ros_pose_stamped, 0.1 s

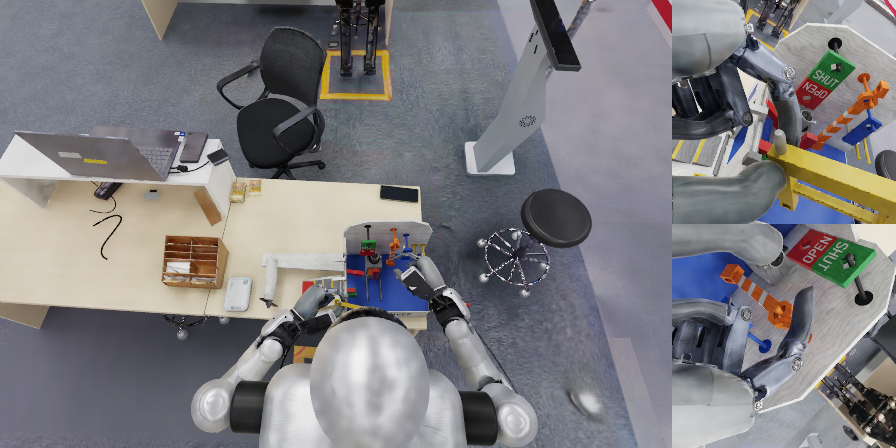R 378 -104 345, 20 86 -48, 96 -8 25, 27, tips 45 125 104, 42 159 117, 15 109 55, -1 115 59, -24 114 57. L 267 45 322, 4 -88 -48, -94 13 -32, 9, tips 39 -124 82, 42 -131 123, 17 -105 64, 1 -110 63, -23 -110 63. Camera -19 39 1316, 47 3 -88, 4 -100 -1
right_pose: {position: {x: 0.3781, y: -0.1038, z: 0.3447}, orientation: {x: -0.588, y: -0.627, z: -0.441, w: 0.258}}
right_gripper: {position: 0.0272}
right_thumb: {thumb_x: 0.0451, thumb_y: 0.1248, thumb_z: 0.1038}
right_index: {index_x: 0.0416, index_y: 0.1588, index_z: 0.1167}
right_middle: {middle_x: 0.0154, middle_y: 0.1089, middle_z: 0.0548}
right_ring: {ring_x: -0.0007, ring_y: 0.1154, ring_z: 0.0593}
right_little: {little_x: -0.0243, little_y: 0.1139, little_z: 0.0572}
left_pose: {position: {x: 0.2673, y: 0.0449, z: 0.3223}, orientation: {x: 0.500, y: -0.698, z: 0.430, w: 0.277}}
left_gripper: {position: 0.0086}
left_thumb: {thumb_x: 0.0388, thumb_y: -0.1236, thumb_z: 0.0824}
left_index: {index_x: 0.0420, index_y: -0.1315, index_z: 0.1234}
left_middle: {middle_x: 0.0168, middle_y: -0.1052, middle_z: 0.0639}
left_ring: {ring_x: 0.0012, ring_y: -0.1099, ring_z: 0.0632}
left_little: {little_x: -0.0225, little_y: -0.1101, little_z: 0.0626}

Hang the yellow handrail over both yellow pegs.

right_pose: {position: {x: 0.3782, y: -0.1038, z: 0.3446}, orientation: {x: -0.589, y: -0.627, z: -0.441, w: 0.257}}
right_gripper: {position: 0.0316}
right_thumb: {thumb_x: 0.0450, thumb_y: 0.1251, thumb_z: 0.1035}
right_index: {index_x: 0.0415, index_y: 0.1580, index_z: 0.1166}
right_ring: {ring_x: -0.0007, ring_y: 0.1154, ring_z: 0.0592}
left_pose: {position: {x: 0.2633, y: 0.0390, z: 0.3367}, orientation: {x: 0.486, y: -0.698, z: 0.443, w: 0.283}}
left_gripper: {position: 0.0000}
left_thumb: {thumb_x: 0.0389, thumb_y: -0.1235, thumb_z: 0.0827}
